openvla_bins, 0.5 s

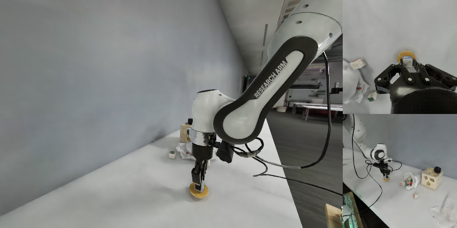R 108 262 467, -2 98 19, -49 16 -86, 38. Camera 391, 2 -98 -19

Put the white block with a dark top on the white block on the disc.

126 106 129 128 127 128 145
